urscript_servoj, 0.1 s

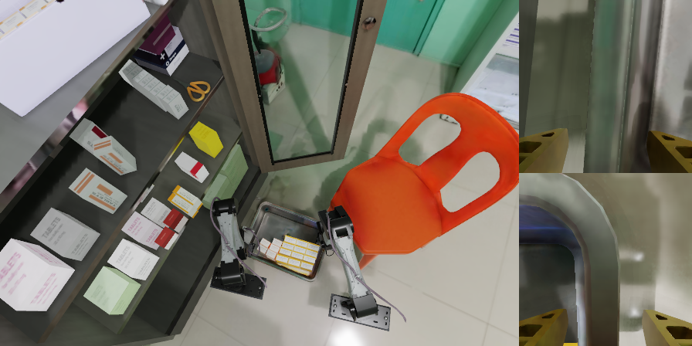R joints 27 170 66 26 7 35, 298 -100 -327, 23 -2 -97, -16 -99 -1, 48. L joints 22 185 43 73 3 29, 199 304 -334, 35 9 -93, -12 -98 -14, 49. Camera -34 -8 1257, 36 19 -91, 22 -97 -11
servoj([0.4671, 2.9661, 1.1441, 0.4503, 0.1299, 0.6091]) # right
rq_move(124) # right
servoj([0.3818, 3.2323, 0.7590, 1.2673, 0.0504, 0.5131]) # left
rq_move(122) # left

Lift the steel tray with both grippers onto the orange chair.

servoj([0.4674, 2.9661, 1.1444, 0.4506, 0.1302, 0.6082]) # right
rq_move(242) # right
servoj([0.3814, 3.2329, 0.7439, 1.2810, 0.0665, 0.5223]) # left
rq_move(240) # left
